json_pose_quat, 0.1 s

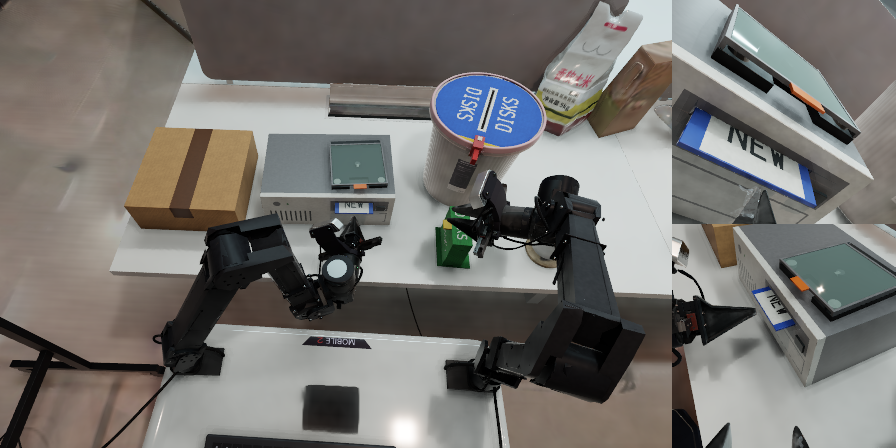R 268 -221 215, 38 83 -41, 91 -42 -1, 24. L 312 -24 99, 99 -10 -3, -6 -78 62, 0. Camera -186 -9 864, 54 3 -84, 6 -100 1
{"right": {"position": [0.268, -0.221, 0.215], "rotation": [0.295, -0.709, -0.450, -0.456], "gripper": 0.024}, "left": {"position": [0.312, -0.024, 0.099], "rotation": [0.261, 0.690, 0.200, 0.645], "gripper": 0.000}}

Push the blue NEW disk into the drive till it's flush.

{"left": {"position": [0.315, -0.024, 0.096], "rotation": [0.100, 0.722, 0.039, 0.683]}}
